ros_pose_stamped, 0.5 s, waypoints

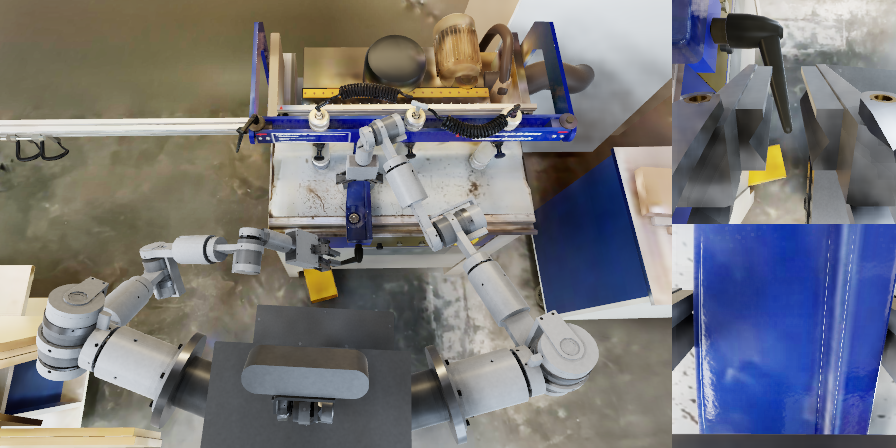R 556 -92 13, 4 0 -100, 7 -100 0, 74. L 294 -28 58, 5 -58 -81, -100 -10 1, 15. Camera 11 -28 1279, 31 0 -95, 5 -100 2
right_pose: {position: {x: 0.5563, y: -0.0918, z: 0.0131}, orientation: {x: 0.999, y: 0.035, z: 0.022, w: 0.001}}
right_gripper: {position: 0.0739}
left_pose: {position: {x: 0.2939, y: -0.0278, z: 0.0583}, orientation: {x: 0.705, y: -0.639, z: 0.224, w: 0.211}}
left_gripper: {position: 0.0148}

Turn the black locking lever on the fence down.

right_pose: {position: {x: 0.5562, y: -0.0918, z: 0.0131}, orientation: {x: 0.999, y: 0.034, z: 0.022, w: 0.001}}
right_gripper: {position: 0.0333}
left_pose: {position: {x: 0.2909, y: -0.0330, z: 0.0573}, orientation: {x: 0.696, y: -0.645, z: 0.229, w: 0.217}}
left_gripper: {position: 0.0150}
